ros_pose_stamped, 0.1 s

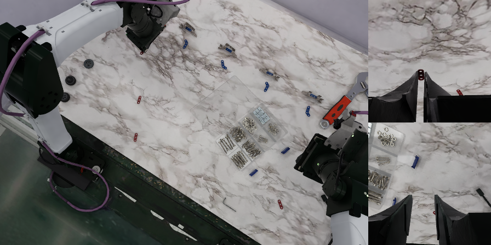R 330 -273 124, 46 5 -89, 10 -100 0, 30. L 402 289 71, 25 -2 -97, -25 -97 -5, 8. Camera 149 -12 770, 15 10 -98, 52 -85 -1
right_pose: {position: {x: 0.3298, y: -0.2727, z: 0.1242}, orientation: {x: -0.971, y: -0.048, z: -0.235, w: 0.013}}
right_gripper: {position: 0.0299}
left_pose: {position: {x: 0.4017, y: 0.2894, z: 0.0710}, orientation: {x: -0.984, y: 0.130, z: -0.124, w: 0.007}}
left_gripper: {position: 0.0082}

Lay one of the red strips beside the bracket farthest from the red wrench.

right_pose: {position: {x: 0.3299, y: -0.2727, z: 0.1243}, orientation: {x: -0.971, y: -0.048, z: -0.235, w: 0.013}}
right_gripper: {position: 0.0296}
left_pose: {position: {x: 0.4529, y: 0.2671, z: 0.0716}, orientation: {x: -0.981, y: 0.061, z: -0.182, w: 0.000}}
left_gripper: {position: 0.0000}
